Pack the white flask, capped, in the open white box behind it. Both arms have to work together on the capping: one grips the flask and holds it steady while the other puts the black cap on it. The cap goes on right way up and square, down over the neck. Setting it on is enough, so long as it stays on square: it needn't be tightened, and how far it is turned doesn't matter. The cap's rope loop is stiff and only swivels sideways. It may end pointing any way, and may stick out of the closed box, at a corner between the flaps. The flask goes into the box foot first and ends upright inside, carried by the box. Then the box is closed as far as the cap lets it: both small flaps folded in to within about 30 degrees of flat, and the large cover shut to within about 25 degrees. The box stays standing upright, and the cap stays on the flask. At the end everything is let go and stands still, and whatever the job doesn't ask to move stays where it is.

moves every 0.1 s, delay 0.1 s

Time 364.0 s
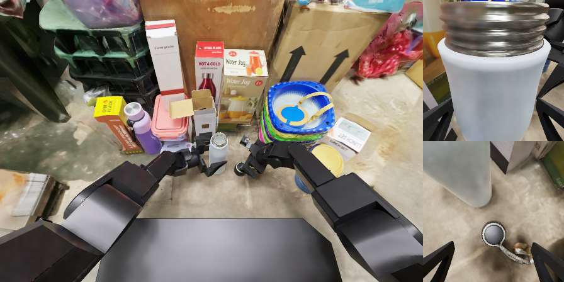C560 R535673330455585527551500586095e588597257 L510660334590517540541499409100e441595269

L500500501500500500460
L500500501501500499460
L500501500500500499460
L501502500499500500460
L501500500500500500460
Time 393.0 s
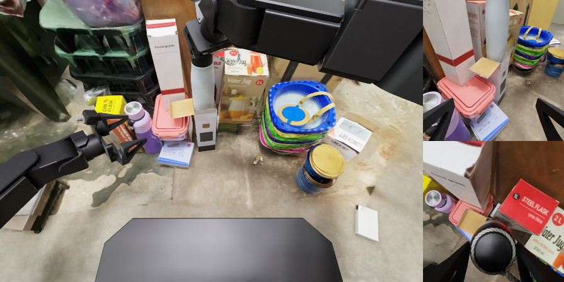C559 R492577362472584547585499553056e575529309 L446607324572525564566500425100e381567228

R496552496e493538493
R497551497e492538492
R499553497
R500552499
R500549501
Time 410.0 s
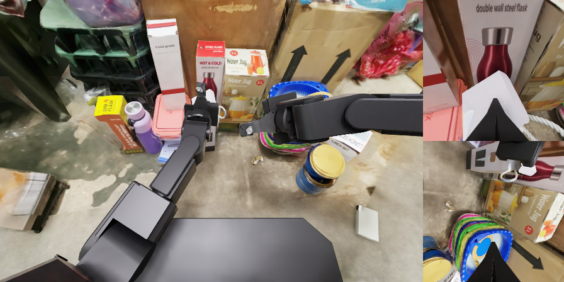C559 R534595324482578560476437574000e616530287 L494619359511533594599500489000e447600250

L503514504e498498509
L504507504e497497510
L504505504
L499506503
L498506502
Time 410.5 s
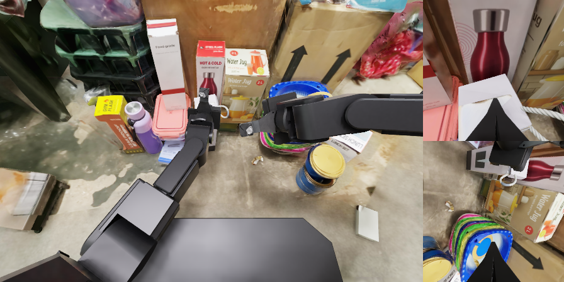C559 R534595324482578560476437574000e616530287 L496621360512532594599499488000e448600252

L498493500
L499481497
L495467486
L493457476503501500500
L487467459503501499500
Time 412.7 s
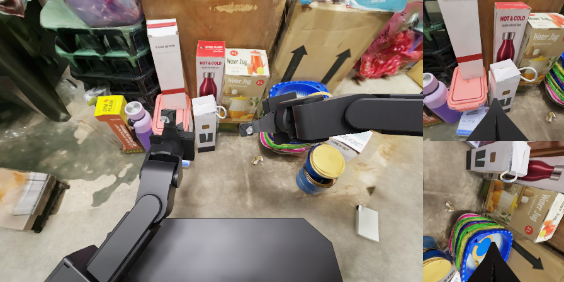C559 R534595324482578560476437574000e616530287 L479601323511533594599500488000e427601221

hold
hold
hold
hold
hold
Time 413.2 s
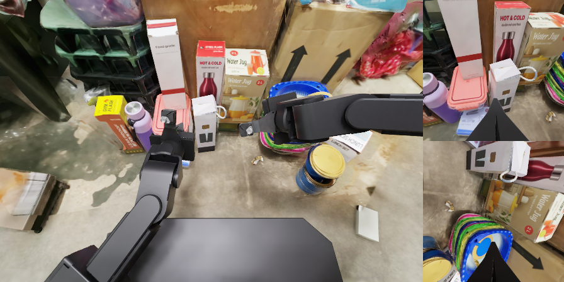C559 R534595324482578560476437574000e616530287 L479601323511533594599500488000e426601221

hold
hold
hold
hold
hold
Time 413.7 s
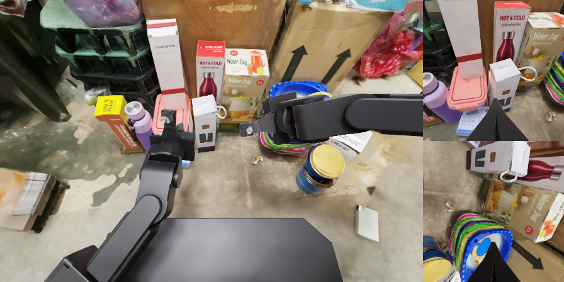C559 R534595324482578560476437574000e616530287 L479601323511534594599500488000e426601221

done
